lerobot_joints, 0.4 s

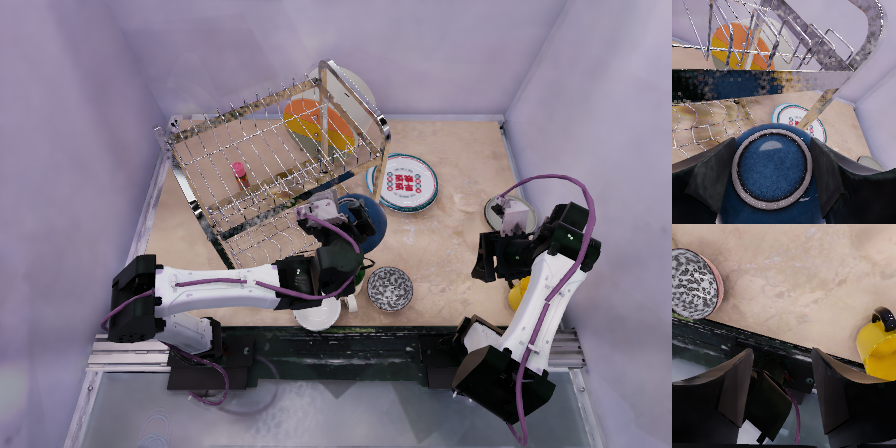R joints -34 54 60 -81 -28 -42, 146 -333 189, 44 26 -86, 23 -96 -17, 55. L joints -78 83 61 14 -79 -30, 232 -10 310, 100 2 -2, 2 -92 38, 71. Camera -172 8 955, 49 0 -87, 0 -100 0
{"right_j1.pos": -34.2, "right_j2.pos": 54.4, "right_j3.pos": 60.2, "right_j4.pos": -81.5, "right_j5.pos": -27.5, "right_j6.pos": -41.6, "right_grip.pos": 63, "left_j1.pos": -78.4, "left_j2.pos": 82.7, "left_j3.pos": 61.3, "left_j4.pos": 13.6, "left_j5.pos": -79.1, "left_j6.pos": -29.9, "left_grip.pos": 81}

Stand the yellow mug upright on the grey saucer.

{"right_j1.pos": -46.6, "right_j2.pos": 59.1, "right_j3.pos": 59.0, "right_j4.pos": -84.2, "right_j5.pos": -19.7, "right_j6.pos": -64.0, "right_grip.pos": 69, "left_j1.pos": -75.6, "left_j2.pos": 90.8, "left_j3.pos": 57.9, "left_j4.pos": 24.8, "left_j5.pos": -82.3, "left_j6.pos": -14.9, "left_grip.pos": 35}
